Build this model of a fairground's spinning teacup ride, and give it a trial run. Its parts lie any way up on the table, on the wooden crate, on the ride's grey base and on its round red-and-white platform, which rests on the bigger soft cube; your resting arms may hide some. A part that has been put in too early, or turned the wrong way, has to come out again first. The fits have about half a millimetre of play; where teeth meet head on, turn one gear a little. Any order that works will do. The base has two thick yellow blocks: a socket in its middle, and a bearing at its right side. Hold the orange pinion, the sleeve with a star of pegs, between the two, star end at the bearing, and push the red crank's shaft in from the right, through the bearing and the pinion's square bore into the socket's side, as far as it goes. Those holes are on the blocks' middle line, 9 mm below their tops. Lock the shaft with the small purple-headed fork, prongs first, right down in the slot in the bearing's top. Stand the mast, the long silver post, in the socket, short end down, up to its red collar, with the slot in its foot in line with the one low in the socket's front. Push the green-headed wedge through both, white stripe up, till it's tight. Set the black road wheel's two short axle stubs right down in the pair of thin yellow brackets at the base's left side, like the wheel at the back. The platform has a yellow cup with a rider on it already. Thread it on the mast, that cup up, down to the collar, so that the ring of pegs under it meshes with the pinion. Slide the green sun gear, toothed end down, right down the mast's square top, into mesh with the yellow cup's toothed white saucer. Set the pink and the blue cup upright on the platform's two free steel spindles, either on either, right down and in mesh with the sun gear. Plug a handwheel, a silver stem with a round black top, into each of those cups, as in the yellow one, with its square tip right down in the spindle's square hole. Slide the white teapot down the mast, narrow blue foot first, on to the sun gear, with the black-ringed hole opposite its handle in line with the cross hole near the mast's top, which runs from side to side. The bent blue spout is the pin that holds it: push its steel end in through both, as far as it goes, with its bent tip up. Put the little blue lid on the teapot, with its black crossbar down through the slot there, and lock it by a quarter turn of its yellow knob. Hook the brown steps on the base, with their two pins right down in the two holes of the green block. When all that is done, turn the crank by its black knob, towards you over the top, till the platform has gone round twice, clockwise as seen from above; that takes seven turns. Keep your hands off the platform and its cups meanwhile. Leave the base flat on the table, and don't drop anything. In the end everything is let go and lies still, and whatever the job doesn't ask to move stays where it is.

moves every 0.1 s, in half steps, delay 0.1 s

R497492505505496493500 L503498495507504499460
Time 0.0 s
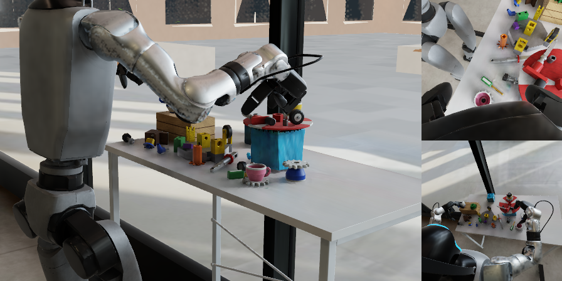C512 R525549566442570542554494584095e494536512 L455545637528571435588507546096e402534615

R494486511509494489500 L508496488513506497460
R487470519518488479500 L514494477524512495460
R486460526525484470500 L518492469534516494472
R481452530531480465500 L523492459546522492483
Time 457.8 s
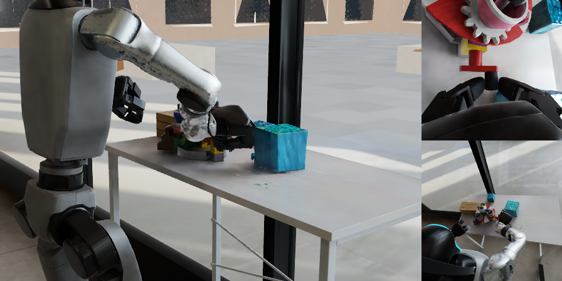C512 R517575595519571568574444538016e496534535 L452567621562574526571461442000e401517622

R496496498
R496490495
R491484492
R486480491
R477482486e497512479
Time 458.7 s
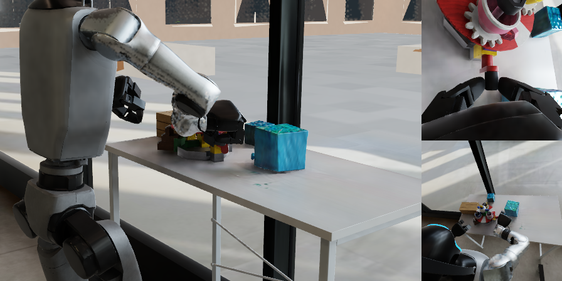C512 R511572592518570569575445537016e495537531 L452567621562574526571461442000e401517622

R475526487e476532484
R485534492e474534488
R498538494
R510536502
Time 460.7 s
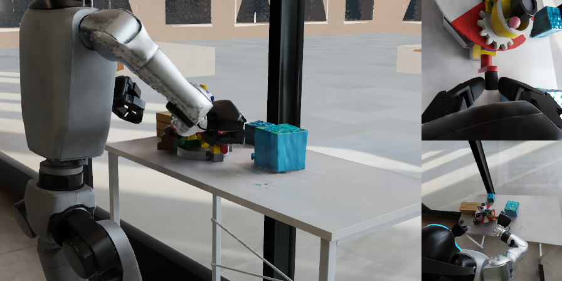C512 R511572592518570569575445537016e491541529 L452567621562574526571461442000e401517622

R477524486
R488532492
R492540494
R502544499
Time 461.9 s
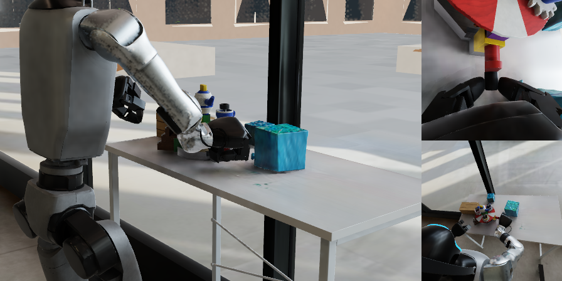C512 R515582594517571568575446538016e487544532 L452567621562574526571461442000e401517622

R511452504502500493490
R495456497
R485464489
R476474484
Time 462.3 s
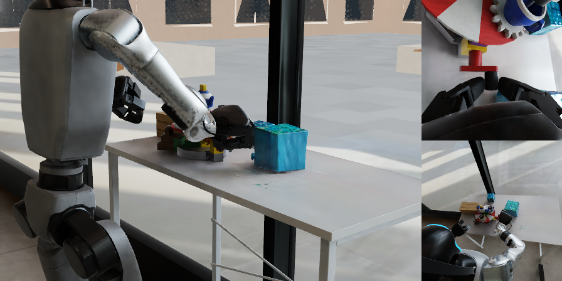C512 R516575595518570569574444537016e490543531 L452567621562574526571461442000e401517622

R470480481
R467494481
R466504479
R473512484
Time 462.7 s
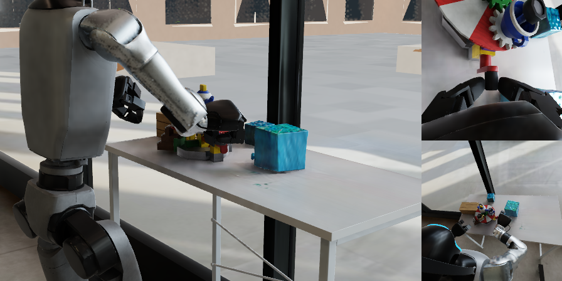C512 R511572592518570569574444537016e489544528 L452567621562574526571461442000e401517622

R477518486
R485518492
R488518492
R492514494
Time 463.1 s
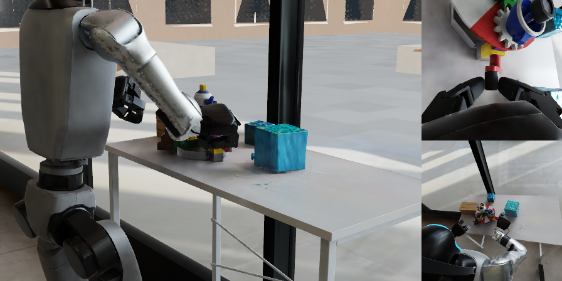C512 R508574591519569570574443536016e487545527 L452567621562574526571461442000e401517622

R492512494
R495510494
R495510494
R495510494
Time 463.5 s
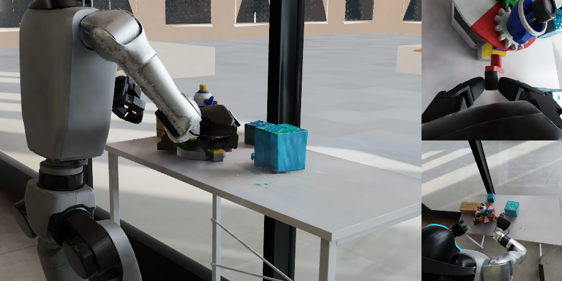C512 R508574591519569570574443536016e487546527 L452567621562574526571461442000e401517622

R495510494
R496508495
R497504497
R497504497
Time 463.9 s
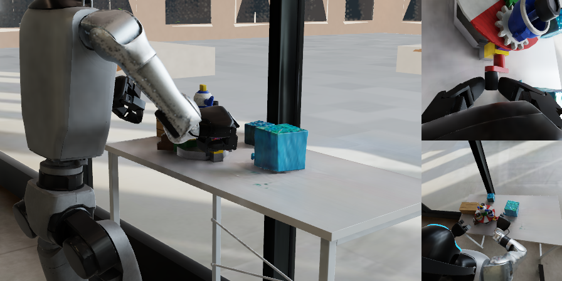C512 R508575590519569569574443537016e487546527 L452567621562574526571461442000e401517622

R497504497
hold
hold
hold
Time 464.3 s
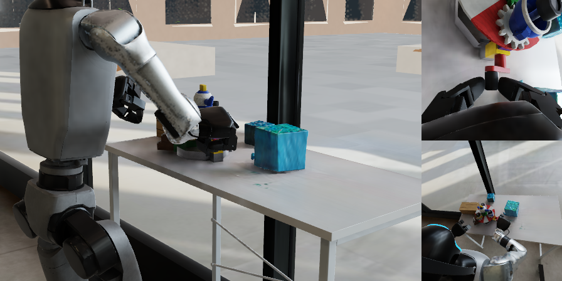C512 R508575590519570569573443537016e487546526 L452567621562574526571461442000e401517622

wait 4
R500504500
R499510498
R500520500
R503526500
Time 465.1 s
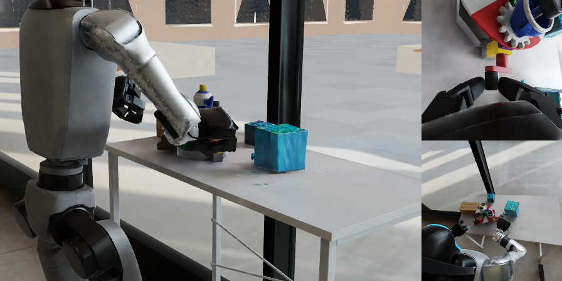C512 R507576590519570569574444537016e486546527 L452567621562574526571461442000e401517622

R511530506
R521530511
R530522516
R536512519
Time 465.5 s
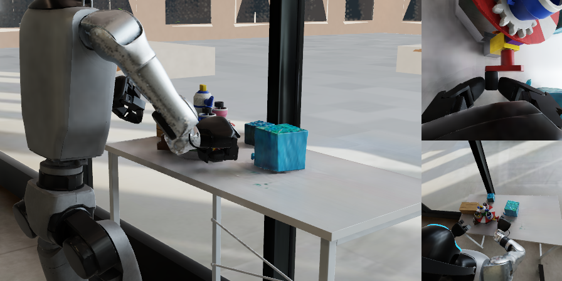C512 R510582591519570569574444537016e486546528 L452567621562574526571461442000e401517622

R537498521
R537488521
R533474516
R527464513
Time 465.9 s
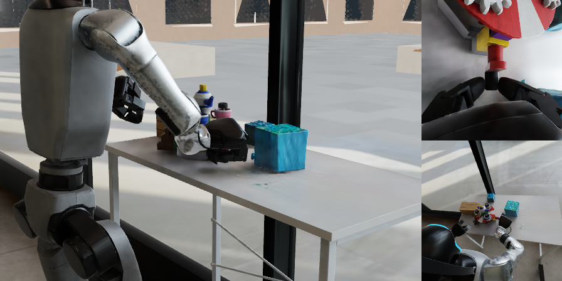C512 R514582594518571568574444538016e487545531 L452567621562574526571461442000e401517622

R516456510
R508448506
R498446501
R487454498
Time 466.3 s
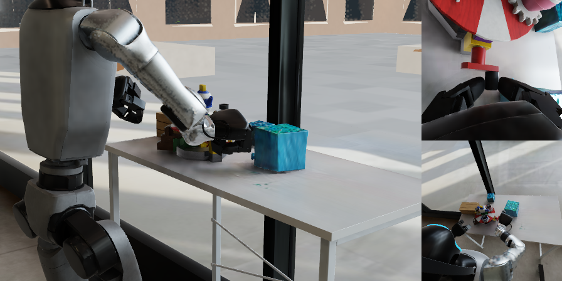C512 R516577594518571568574445539016e489543531 L452567621562574526571461442000e401517622

R476468491
R471480488
R471494485
R471506485
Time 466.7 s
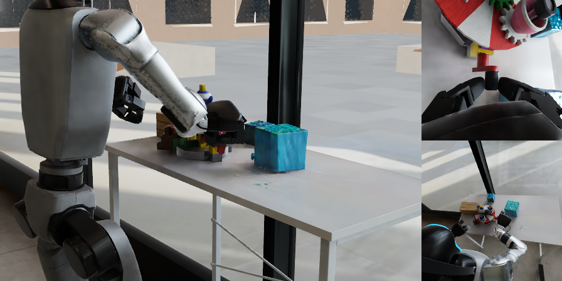C512 R511572592519570569573444538016e489543528 L452567621562574526571461442000e401517622

R479518489
R482528492
R496534498
R505536503
